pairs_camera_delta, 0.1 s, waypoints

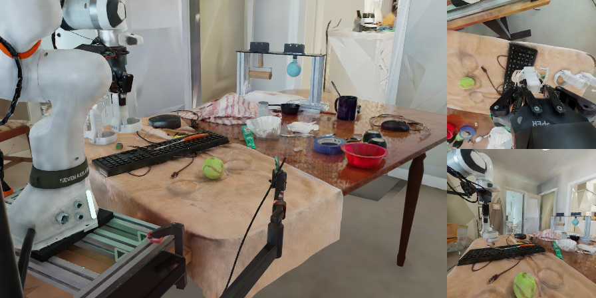R -327 -150 1275, 1 94 35, -76 -22 61, 31. Camera 492, 0 -94 -34

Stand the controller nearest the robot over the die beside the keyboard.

position x=-41 y=-12 z=+51 rotation rx=-0.6 ry=-0.1 rz=+0.8 grip=-31
